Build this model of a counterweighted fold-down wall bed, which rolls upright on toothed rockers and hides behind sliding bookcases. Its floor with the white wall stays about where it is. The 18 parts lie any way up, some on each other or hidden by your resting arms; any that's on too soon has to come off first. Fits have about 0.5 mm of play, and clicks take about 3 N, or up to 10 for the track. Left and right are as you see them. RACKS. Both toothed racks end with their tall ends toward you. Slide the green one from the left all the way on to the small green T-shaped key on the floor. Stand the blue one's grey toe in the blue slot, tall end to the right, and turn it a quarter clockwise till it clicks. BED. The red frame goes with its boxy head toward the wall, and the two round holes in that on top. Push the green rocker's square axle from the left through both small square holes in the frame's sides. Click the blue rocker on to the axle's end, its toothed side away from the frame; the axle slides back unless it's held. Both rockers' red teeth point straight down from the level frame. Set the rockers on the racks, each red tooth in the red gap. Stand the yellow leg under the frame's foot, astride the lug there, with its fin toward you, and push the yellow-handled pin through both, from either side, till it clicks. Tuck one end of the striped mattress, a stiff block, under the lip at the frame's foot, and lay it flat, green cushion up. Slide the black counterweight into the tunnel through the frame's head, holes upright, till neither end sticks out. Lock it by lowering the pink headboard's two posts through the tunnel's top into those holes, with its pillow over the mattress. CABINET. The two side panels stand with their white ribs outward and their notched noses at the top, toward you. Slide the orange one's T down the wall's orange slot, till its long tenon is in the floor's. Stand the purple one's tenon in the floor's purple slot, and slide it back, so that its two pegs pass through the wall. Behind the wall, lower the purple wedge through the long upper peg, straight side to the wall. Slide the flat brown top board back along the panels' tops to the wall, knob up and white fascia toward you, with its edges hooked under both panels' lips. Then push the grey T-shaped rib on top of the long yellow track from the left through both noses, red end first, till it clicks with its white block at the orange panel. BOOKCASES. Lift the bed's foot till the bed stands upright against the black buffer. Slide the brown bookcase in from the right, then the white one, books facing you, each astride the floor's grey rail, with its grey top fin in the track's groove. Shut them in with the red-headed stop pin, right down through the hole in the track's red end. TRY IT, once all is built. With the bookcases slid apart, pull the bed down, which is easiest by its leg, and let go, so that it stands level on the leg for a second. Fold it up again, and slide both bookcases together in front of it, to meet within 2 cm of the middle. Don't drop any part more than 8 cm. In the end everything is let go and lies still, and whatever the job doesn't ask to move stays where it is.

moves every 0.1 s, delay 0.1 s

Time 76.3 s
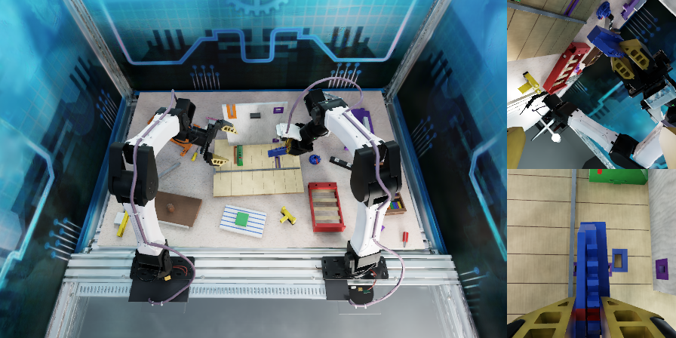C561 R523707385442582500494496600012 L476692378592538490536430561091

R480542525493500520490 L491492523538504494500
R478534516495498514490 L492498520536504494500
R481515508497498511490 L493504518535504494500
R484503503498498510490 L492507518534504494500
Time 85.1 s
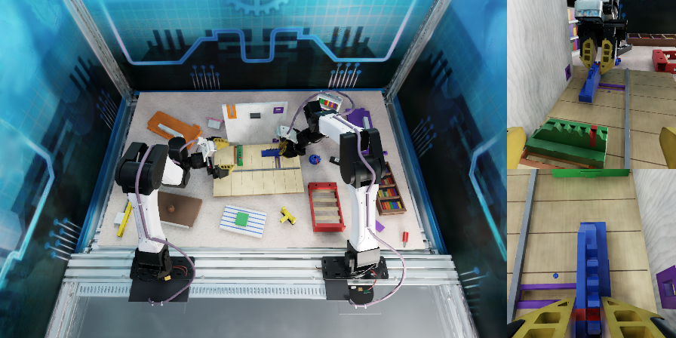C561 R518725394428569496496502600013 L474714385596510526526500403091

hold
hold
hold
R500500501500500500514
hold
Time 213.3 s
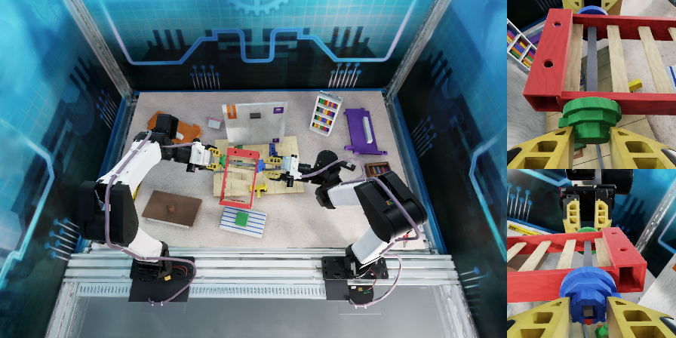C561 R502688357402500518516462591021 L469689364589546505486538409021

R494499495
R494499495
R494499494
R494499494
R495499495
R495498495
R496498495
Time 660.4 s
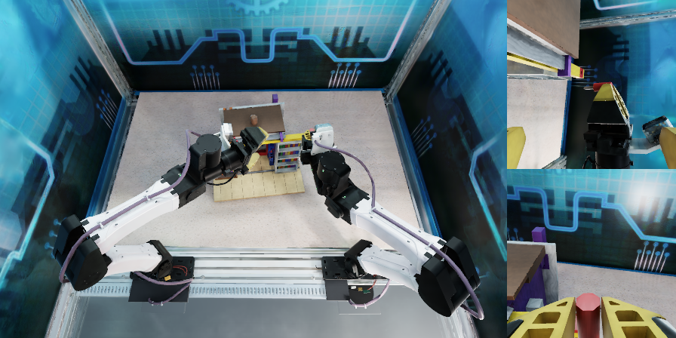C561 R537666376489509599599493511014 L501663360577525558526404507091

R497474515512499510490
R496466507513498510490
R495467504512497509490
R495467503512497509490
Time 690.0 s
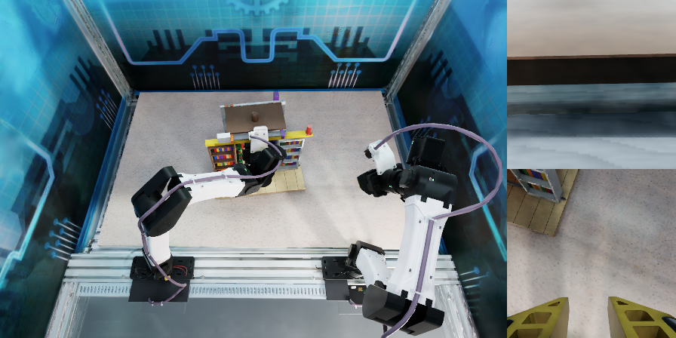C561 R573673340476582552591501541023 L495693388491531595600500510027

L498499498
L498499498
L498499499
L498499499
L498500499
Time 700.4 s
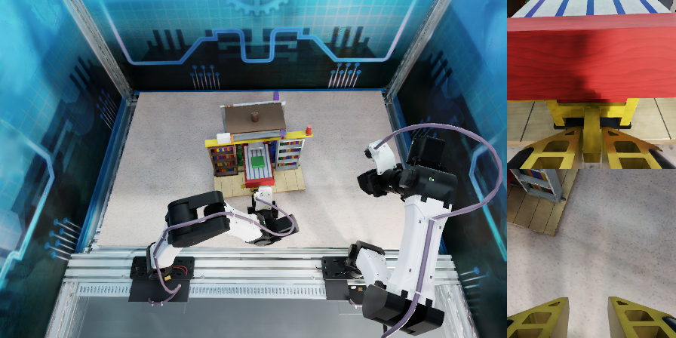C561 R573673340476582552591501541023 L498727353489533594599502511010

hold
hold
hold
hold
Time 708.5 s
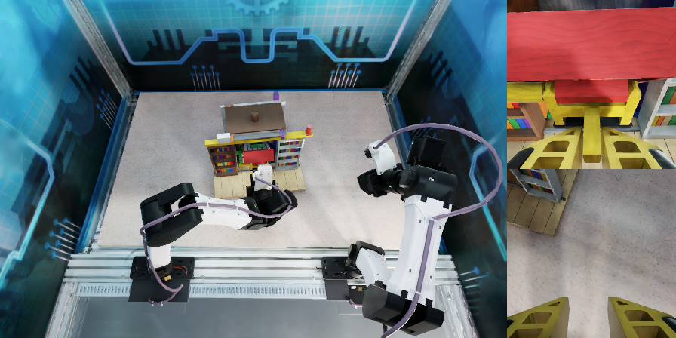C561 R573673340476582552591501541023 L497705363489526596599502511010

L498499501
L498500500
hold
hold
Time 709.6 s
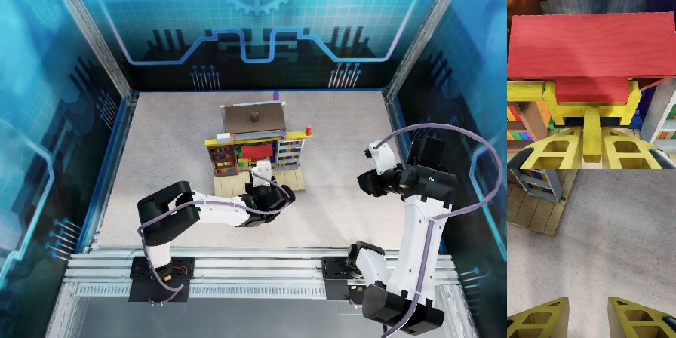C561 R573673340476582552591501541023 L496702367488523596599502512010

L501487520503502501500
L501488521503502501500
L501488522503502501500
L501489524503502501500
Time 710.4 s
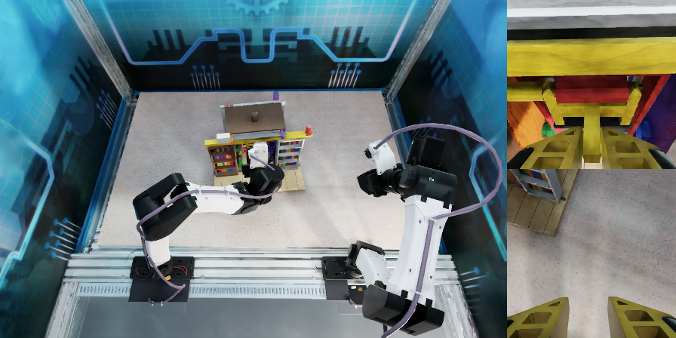C561 R573673340476582552591501541023 L494695379490518598599501510010

L505498517503500501500
L504499517
L504499517
L504499517
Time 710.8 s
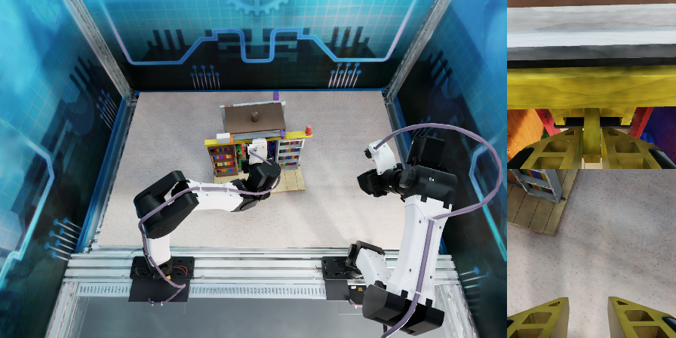C561 R573673340476582552591501541023 L493694383490516598599501510010

L504500516
L504500516
L504500513
L504501511
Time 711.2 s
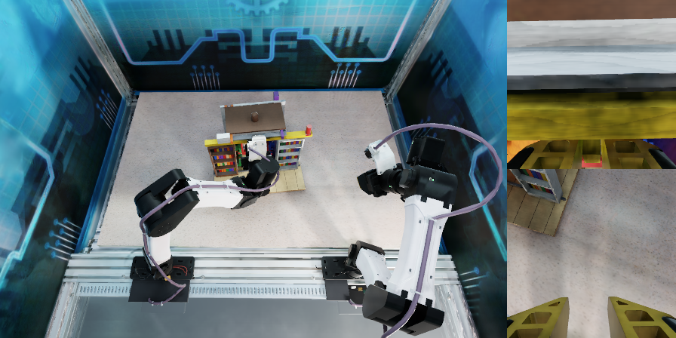C561 R573673340476582552591501541023 L493693385490516598600500510010

L504501509
L504501509
L504501509
L504501509
L504501507
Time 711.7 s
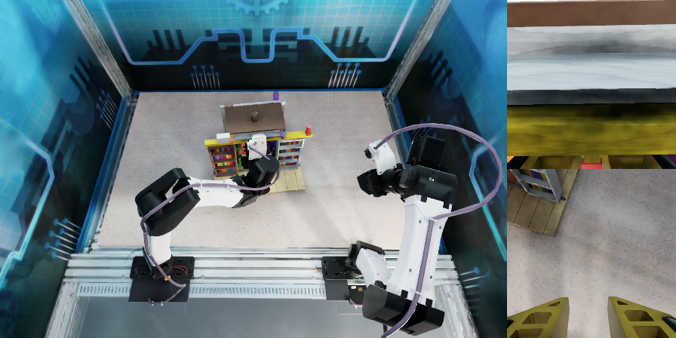C561 R573673340476582552591501541023 L493693386490516598599500510010

L504502503
L504502501
L503502500
L503502499
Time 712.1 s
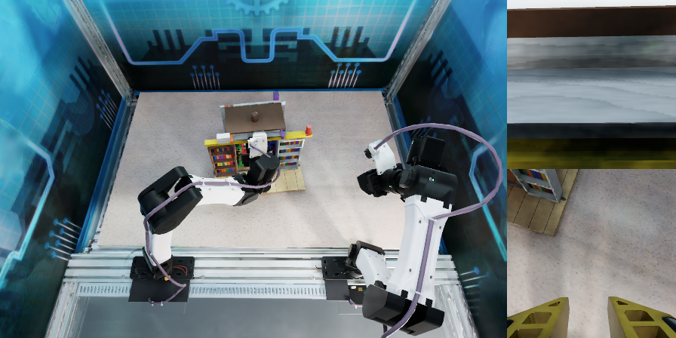C561 R573673340476582552591501541023 L493693388489515598599501511010

L502503499
L502503499
L502503499
L502502499
L502502499
L502503499
L502502499
L502502499
L502502499499500500517
L501502499499500500517
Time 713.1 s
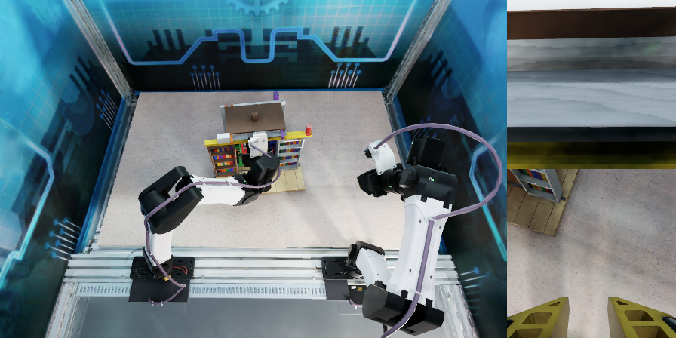C561 R573673340476582552591501541023 L494693388488514598599501511013

L501501499499500500510
hold
L500497500
L500497500
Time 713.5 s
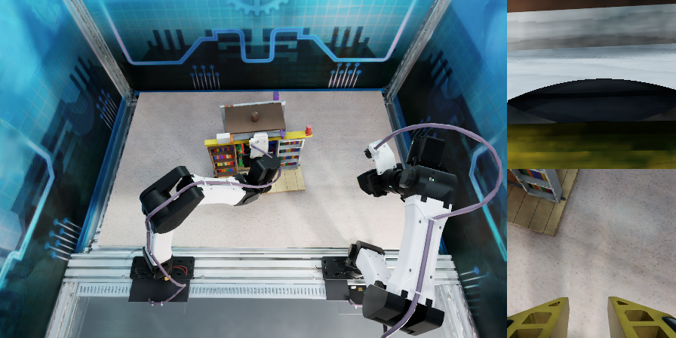C561 R573673340476582552591501541023 L493694388488516598599504512026

L500496500
L500497500
L500497500
L500497500
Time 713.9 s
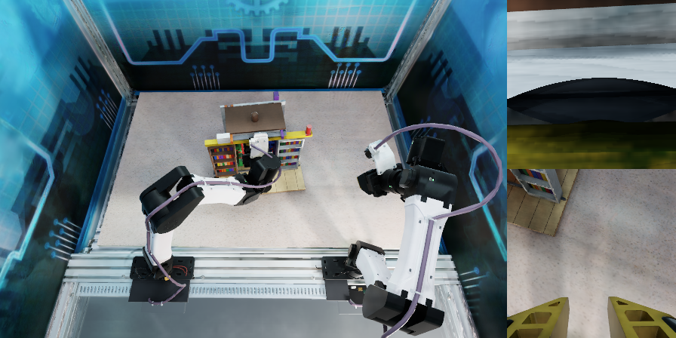C561 R573673340476582552591501541023 L493694388488516598599503512026

L500497500
L500497500
L500497500
L501497500
L500497500
L500497500
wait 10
R495503513498496506500 L499499492
R489506526497492511500 L499500485500499501500
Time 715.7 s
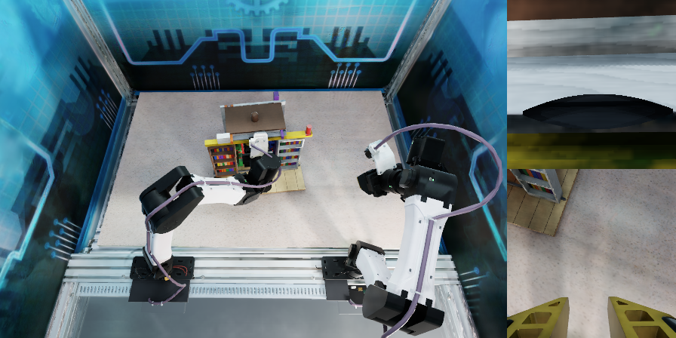C561 R573673340476582552591501541023 L494693388488515598599502512026

R479516548493486519488 L499501477
R472523567491482525487 L499504471499498502500
R464530574491481529489 L497507467498498503500
R461534573493482531495 L496508466498498503500
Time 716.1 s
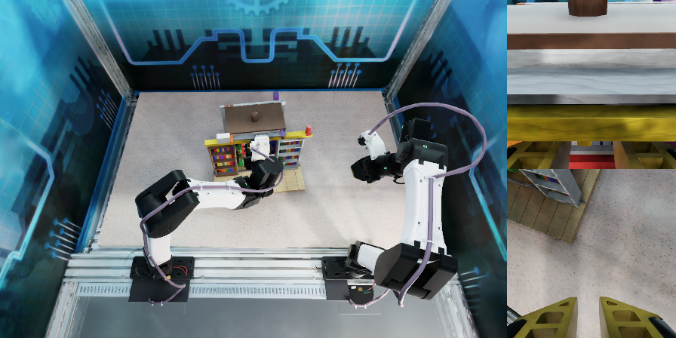C561 R568683354455583534584526548009 L495690383489514598599499511026

R458536561495485530493 L496506463497498504500
R457537554496487530500 L497504460497498504500
R456544545494489530500 L501504456493504507500
R455550540492490530500 L503506453490509509500
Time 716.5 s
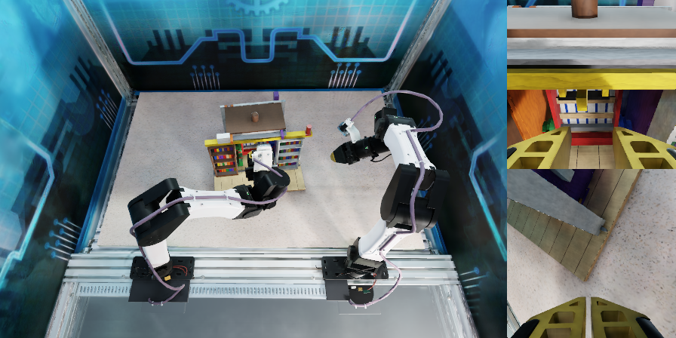C561 R557701373430570514566555551000 L498688371491516598600499509026

R458546530493493525500 L509521465484519513500
R461539522495496521500 L514538477478528515500
R466521511499498514500 L520554481474536517473
R470510506501499509500 L523563477472542520473
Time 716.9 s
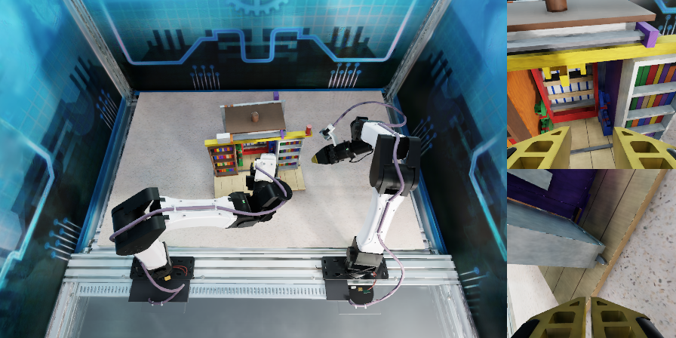C561 R546720381417555501549573549000 L502688361508527596600503491018

R479502502500500507500 L526562465472549518491
R487502497498500506500 L528557454472554515500
R493500496497501505500 L526549441473559511500
R495500495496501504500 L524542431474561507500
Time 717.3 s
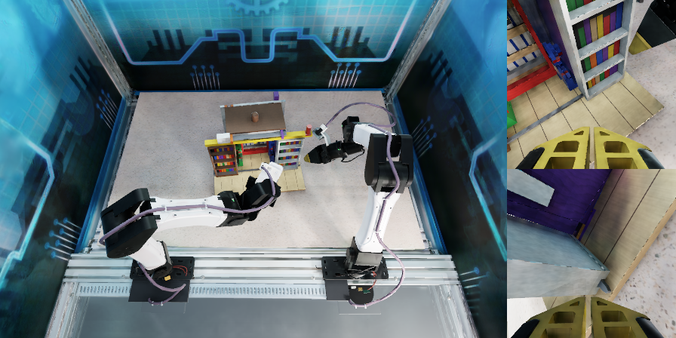C561 R541721383415553502546572552000 L508702354540553575586509449000

R496500494495501504500 L517533421476563502500
R496500493495500504500 L512526414477564498500
R496500494496500504500 L497513417480562492500
R497501494496500503500 L485501424483560488500
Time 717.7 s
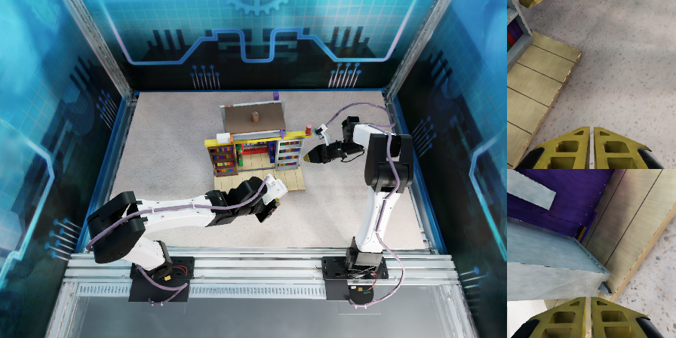C561 R540721383414551502545573552000 L513709336568566531546494412000

R498502494496500502500 L468496467492537490500
R499503496497500501500 L459495506501517493500
R499503497 L448499533507500497500
R499502497 L440503542510492500500
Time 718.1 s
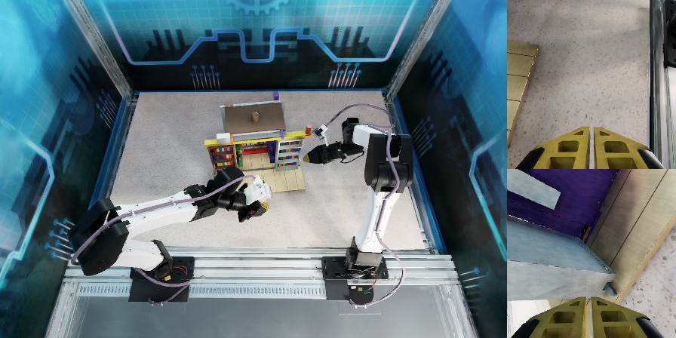C561 R540721383413549502543575551000 L503706334579560510522487403000

R500501497 L433507539510488503500
R500500498 L430507536510486504500
L426509530510485506500
L423511525510484508500
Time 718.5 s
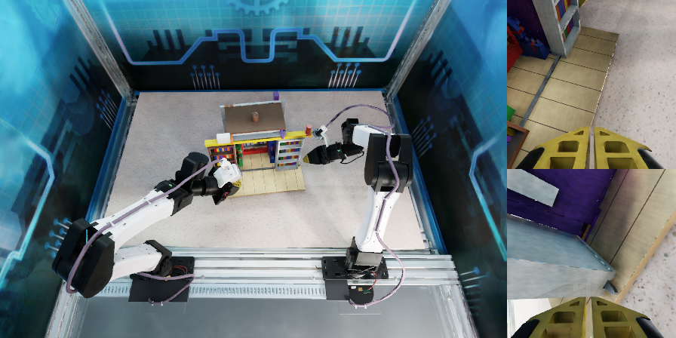C561 R540721382413549501543575550000 L479703352573558536544501410000

L420513517509483510500
L419515511509482511500
L424515504508483511500
L429515499507485511500
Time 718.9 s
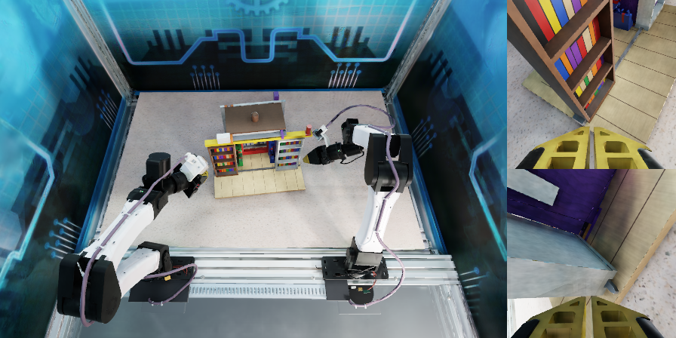C561 R540721382413549501543576549000 L450701362555556563566518427000

L451518504505493503500
L470522511503500496500
L503526517502513486500
L525522523504522480500
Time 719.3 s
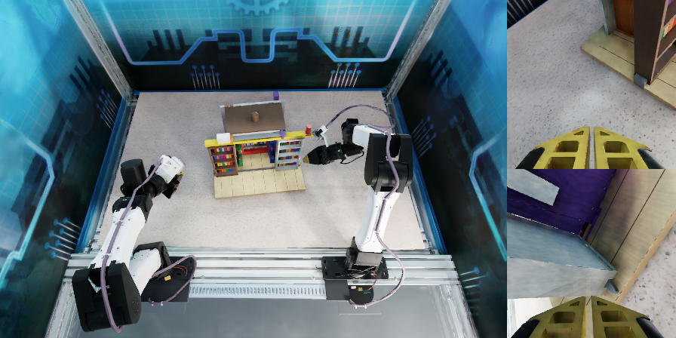C561 R540721382413549501543576549000 L431705365540555573576524440000

L537518520507526477500
L538511516511527476500
L535506510512526477500
L532507503510524477500
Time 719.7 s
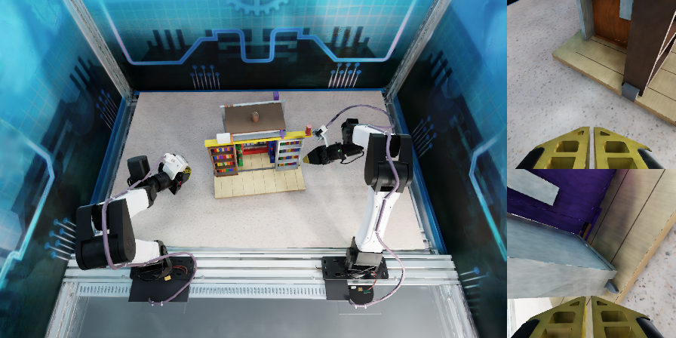C561 R540721382413549501543576549000 L437716372562547563568508427000

L531506501509521480500
L530507501507519482500
L531504502506515487500
L531502503506511491500
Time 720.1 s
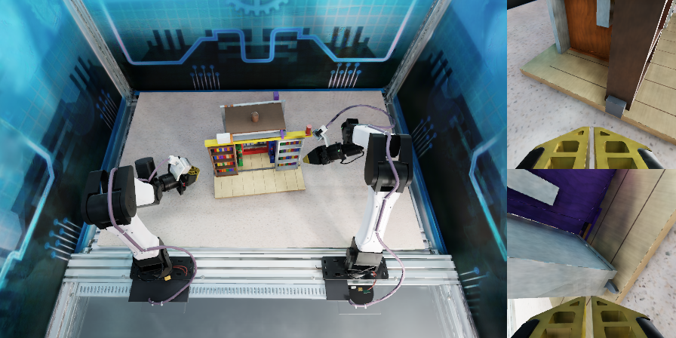C561 R540721382413549501543576549000 L444722374577534554558500418000

L523497500505508494500
L514497498503506495500
L507500497501504496500
L506502495500504497500
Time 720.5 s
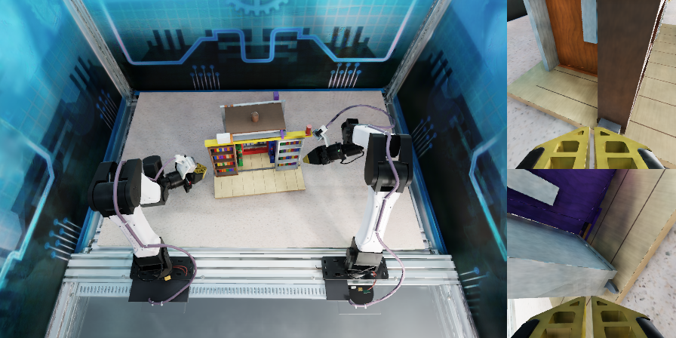C561 R540721382413549501543576549000 L449721375581528552554502416000

L506504494499505497500
L506505493499505497500
L506504493499504497500
L505503494499504498500
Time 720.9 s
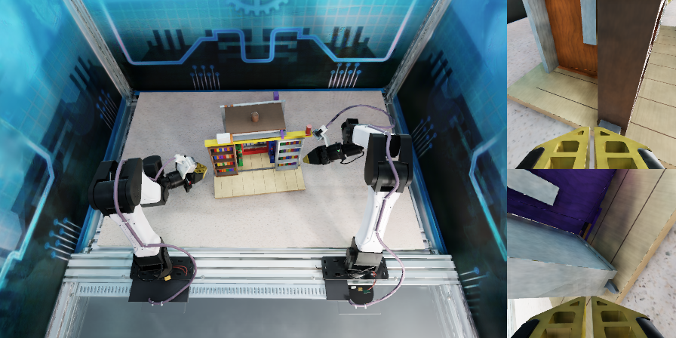C561 R540721382413549501543576549000 L450722375581527551553502415000

L503500496
L502501497
L501502498
L500502499
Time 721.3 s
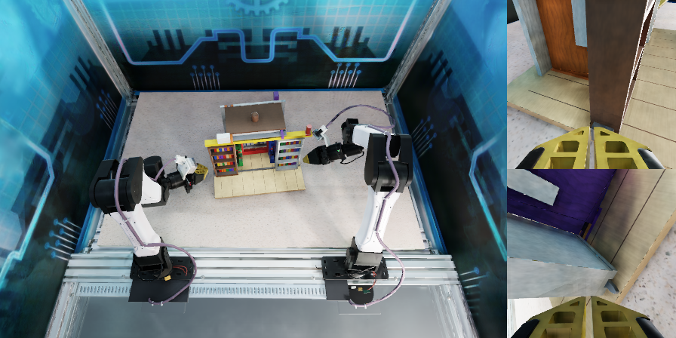C561 R540721382413549501543576549000 L451721374583526549550501414000

L500502499
L500502499
L500502499
L500502499
L500502499
hold
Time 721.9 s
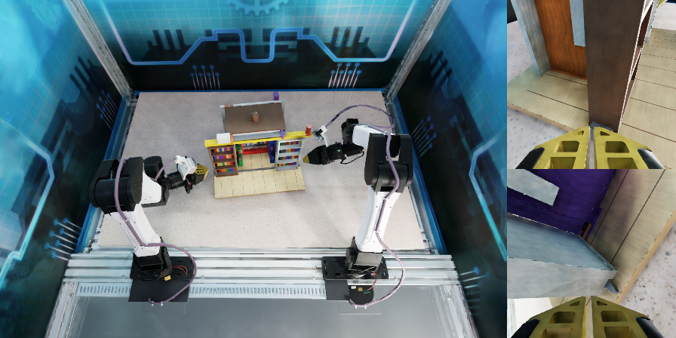C561 R540721382413549501543576549000 L451721374584526548550501413000

hold
hold
hold
hold
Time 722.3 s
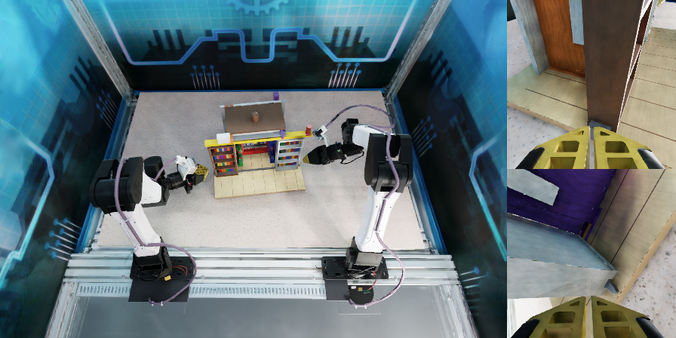C561 R540721382413549501543576549000 L451722374584526548550500413000

R493501500 L506500503501498500500
R486503500499500500500 L513499506501496499500
R485503500 L515499506501496499500
R488501503 L511499507501494500500
R487499506503502500500 L510498508501493500500
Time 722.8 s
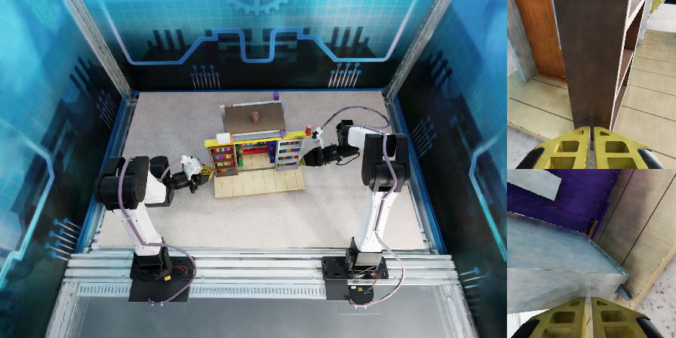C561 R536722380413549497542578547000 L456722374585526546548500412000

R483497506504502500500 L513499508501494500500
R476495505505501500500 L520500508501494500500
R472492506507501500500 L523499508501494500500
R481488510508502500500 L515497509502494500500
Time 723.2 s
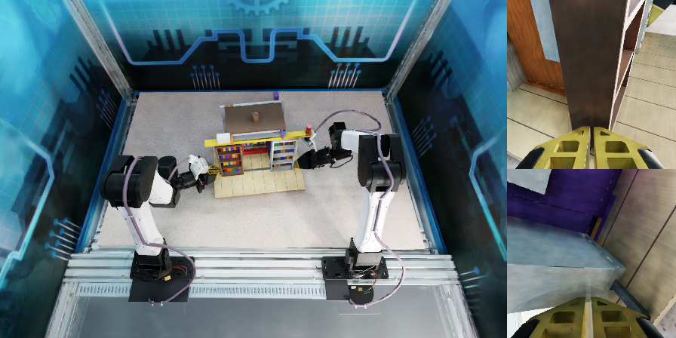C561 R530726378413549495543580543000 L463723374585527546548499412000

R483485513509503500500 L512495511503493500500
R485484514510503501500 L510495513503493499500
R483485512509502501500 L513495513503494499500
R487485512509501501500 L508494513503494499500
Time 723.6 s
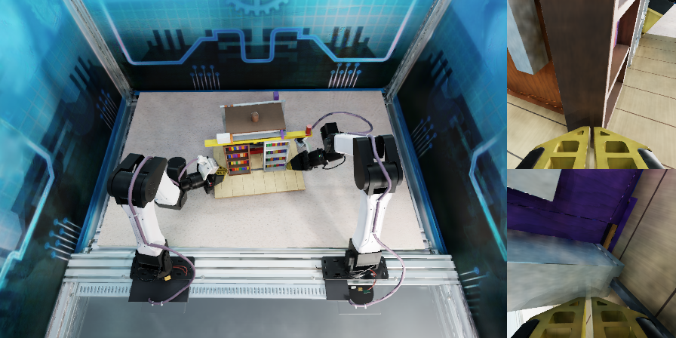C561 R524726377413549495543580542000 L469724374584528546548498412000

R490485512509501501500 L505492514504494499500
R494486512510502500500 L504491513505494499500
R494486511510502500500 L506491512505495499500
R493486510510501500500 L507491512505496499500
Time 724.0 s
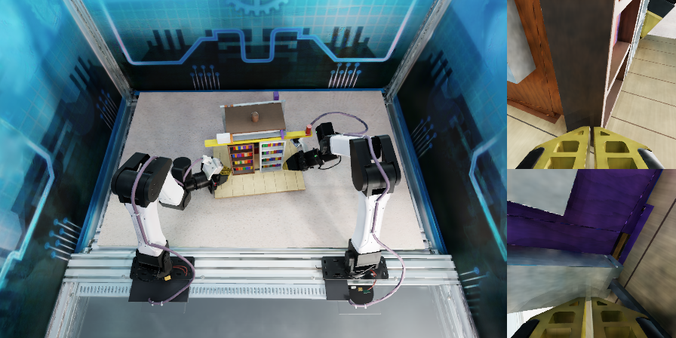C561 R521726377413550495543580542000 L473724374584528546549498413000

R492485511510500501500 L506492512505496499500
R492485510510500501500 L506492511504496498500
R493485510510500501500 L504493510504496498500
R495485510510500501500 L502492510504496498500
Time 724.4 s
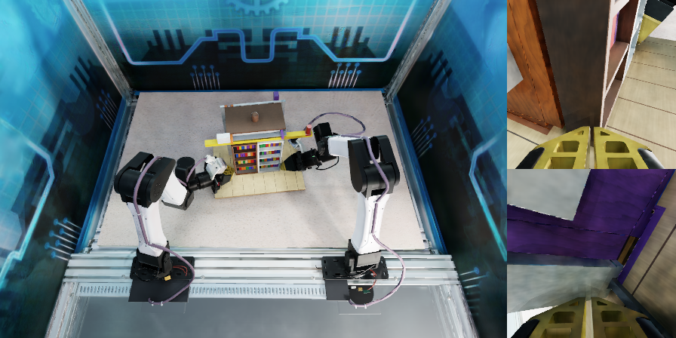C561 R519726377414550495544580542000 L475724374584528546548499412000

R495485510510500501500 L502491509505497498500
R495485509510500502500 L502490509505497498500
R495485509510500502500 L502491509505497498500
R495484509510500502500 L502490509505497498500
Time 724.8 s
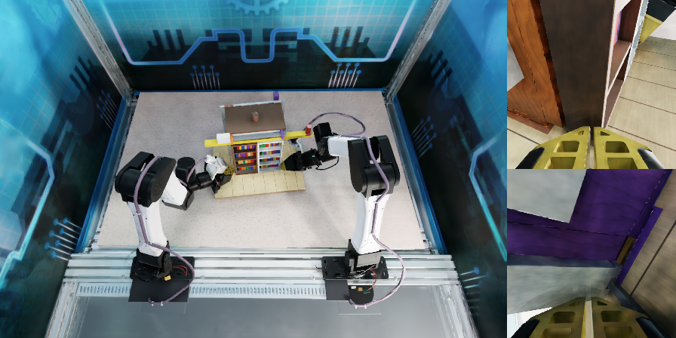C561 R519726377414550496544579542000 L475724375584528547549498413000

R495485509509499502500 L501490508505498498500
R495486508508499502500 L501490507504499499500
R495489506506499503500 L501491505504499499500
R496492504504499503500 L501492504504500499500
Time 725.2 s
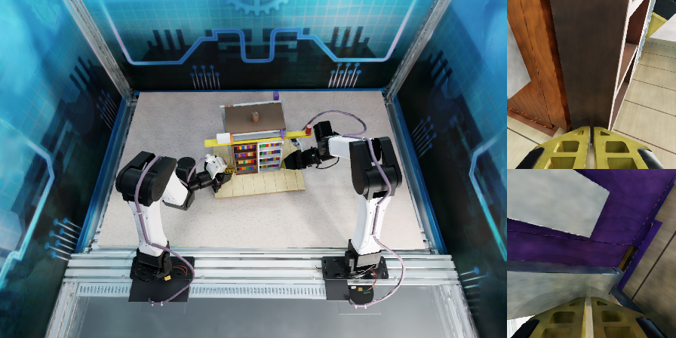C561 R519724378414552499546576546000 L475724376583528549551499414000

R496494502502499503500 L501493503503500499500
R496495501501499503500 L502494501
R496495501501499503500 L502494501
R497495500501499503500 L502495501
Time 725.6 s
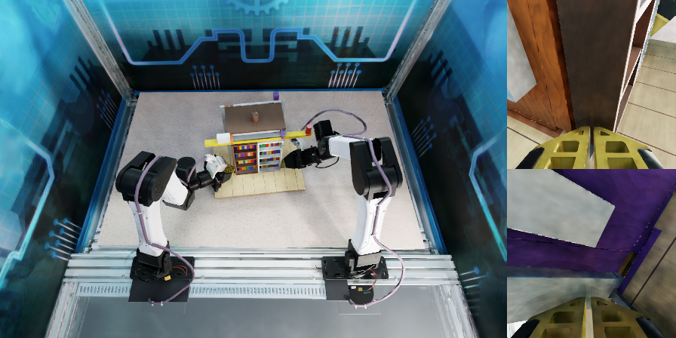C561 R519724379414552500546575547000 L475723377582527550552500415000

R497495500501499503500 L502495500
R497495500 L502495500
R497496500 L502495500
R497496500 L502496500
R497496500 L502496500
R497496500 L502496500
R497496500 L502496500
R497496500 L502496500
R497496500 L502496500
R497496500 L502496500
R505497500500499501500 L495498498501502500500
R513497500500499500500 L488499496500502500500
R522497501 L480499494
R531497502 L473499493
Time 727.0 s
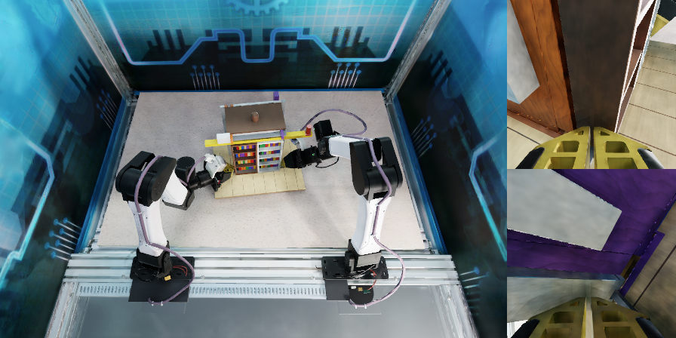C561 R518723379413550500543575550000 L474723377583526550551500414000

R541501501497501497500 L467502491
R548507499494503495500 L464506487496501502500
R551510495492502494500 L464512482493501503500
R552512492491501494500 L465518478490502503500
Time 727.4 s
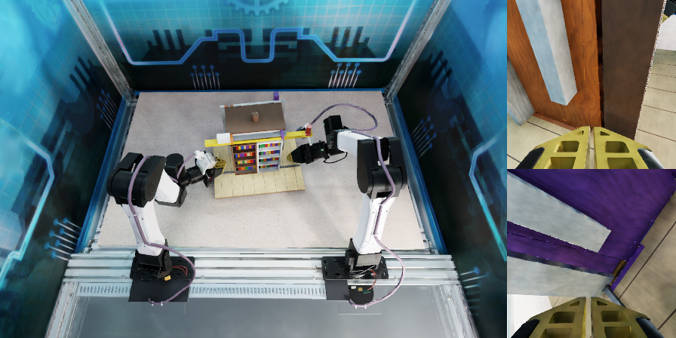C561 R526718383411546503540573555000 L466717379583520552551507414000

R556508490489500494500 L465521476487502503500
R561507487487500494500 L465521475486501502500
R564498480486501490514 L464516475485501501500
R563489472486501487512 L464512474485501500500
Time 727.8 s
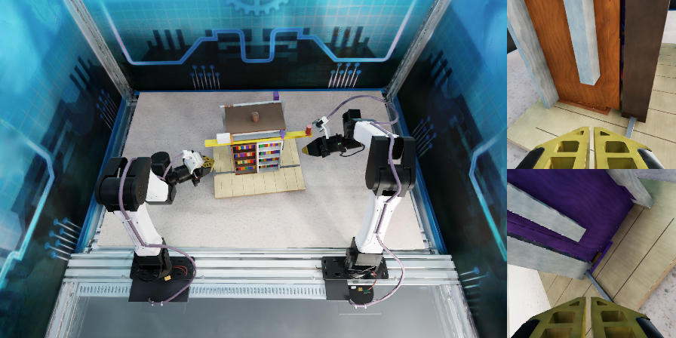C561 R540712388412547508542569559001 L456715379583520553551511415000

R556473457490503479540 L461507476483499500514
R551455446496506473531 L459503479482498500507
R547442432502509468540 L460496488477492503526
R546445424503512466535 L464494492472487505521
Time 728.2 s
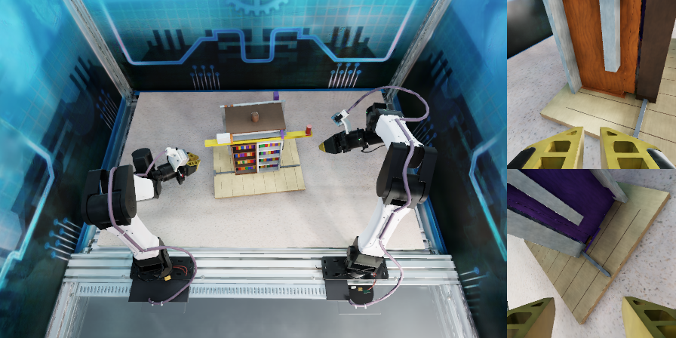C561 R554697383420557518554557562048 L443709380579524556554513417012

R547465416499518464538 L468490486466482507540
R548482413496522465521 L465490479462477509530
R546498415493526467508 L464494466460475510540
R545505419493528470500 L466498455460475510526
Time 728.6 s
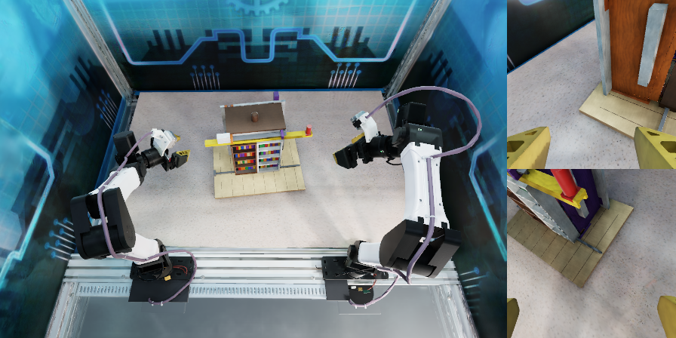C561 R562672361444569545575520563091 L434692384568535564565512425063

R537515436490525477500 L470503440459476509523
R532521451488521483500 L473503431459477509511
R527528470484516489500 L476502419460477509505
R524531480482514493500 L479501409461478510500
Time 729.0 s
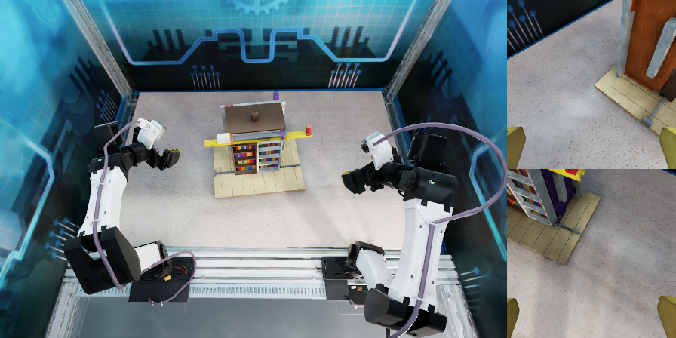C561 R566665344465571562586497551091 L426679376548553569578509438092

R522531486482512495500 L484507403462479509500
R521528487483511496500 L487511401462481508500
R520527488483511496500 L492519416466485504500
R520527488483510496500 L494522431471488501500
